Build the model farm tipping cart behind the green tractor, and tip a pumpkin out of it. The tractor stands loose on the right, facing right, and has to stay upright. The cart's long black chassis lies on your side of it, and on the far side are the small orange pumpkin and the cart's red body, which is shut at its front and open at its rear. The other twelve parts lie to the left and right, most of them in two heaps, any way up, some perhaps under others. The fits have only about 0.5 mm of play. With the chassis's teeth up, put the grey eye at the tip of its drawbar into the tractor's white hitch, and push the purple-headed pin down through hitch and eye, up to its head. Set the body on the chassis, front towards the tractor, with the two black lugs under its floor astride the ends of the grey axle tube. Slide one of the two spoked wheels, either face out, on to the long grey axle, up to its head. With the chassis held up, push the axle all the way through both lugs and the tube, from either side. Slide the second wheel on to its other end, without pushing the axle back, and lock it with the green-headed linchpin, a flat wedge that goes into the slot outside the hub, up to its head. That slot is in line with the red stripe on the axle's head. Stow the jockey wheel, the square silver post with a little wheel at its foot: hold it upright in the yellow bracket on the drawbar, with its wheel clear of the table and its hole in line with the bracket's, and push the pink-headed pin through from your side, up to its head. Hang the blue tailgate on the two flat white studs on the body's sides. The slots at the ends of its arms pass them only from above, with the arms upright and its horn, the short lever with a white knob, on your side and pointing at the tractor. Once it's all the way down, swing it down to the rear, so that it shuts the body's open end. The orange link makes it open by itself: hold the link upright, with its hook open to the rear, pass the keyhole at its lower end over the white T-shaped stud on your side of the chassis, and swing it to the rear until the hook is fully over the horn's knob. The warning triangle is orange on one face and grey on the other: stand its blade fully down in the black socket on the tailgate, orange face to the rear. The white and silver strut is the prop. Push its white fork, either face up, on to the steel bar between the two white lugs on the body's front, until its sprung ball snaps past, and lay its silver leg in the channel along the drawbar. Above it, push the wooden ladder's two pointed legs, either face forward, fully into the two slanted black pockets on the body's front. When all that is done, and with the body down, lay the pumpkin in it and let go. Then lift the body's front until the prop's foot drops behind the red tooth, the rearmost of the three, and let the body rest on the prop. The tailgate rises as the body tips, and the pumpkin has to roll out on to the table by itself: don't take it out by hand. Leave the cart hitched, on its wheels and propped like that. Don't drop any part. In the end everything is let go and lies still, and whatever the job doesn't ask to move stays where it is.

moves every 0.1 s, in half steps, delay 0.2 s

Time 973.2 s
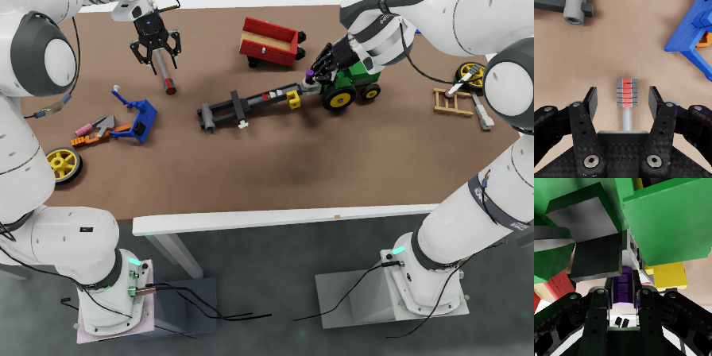C563 R532704435438578506491500400022e599588337 L427707443514593465407501464058e399604355

R500494500
R500494500
R500494500
R500494500
R500494500
R500494498
R500496498
R500496498
R502498496
R502498496500500500514
R500498496500500500511
R500498496500500500511
R502498498500500500505
hold
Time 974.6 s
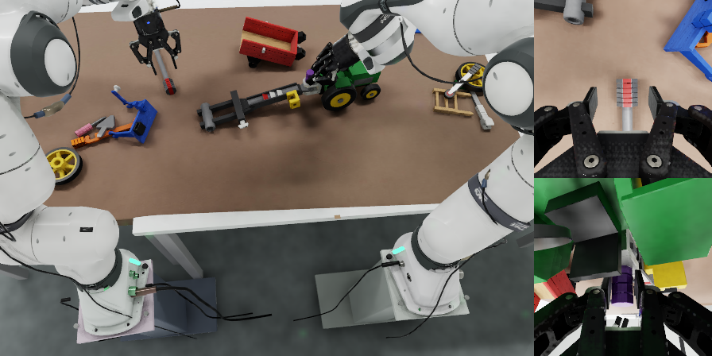C563 R532704434438578505491500400033e599588337 L427707443514593465407501464058e399604355

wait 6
R504494498
R506488498
R510474497
R516462495
R520448495
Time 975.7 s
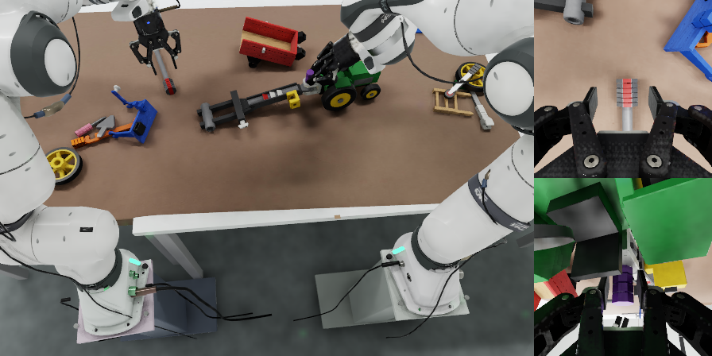C563 R532703435438578506491500400033e600587336 L427707443514593465407501464058e399604355

R522436495
R515438515500498498500
R506444534500496494500
R492464562501492492500
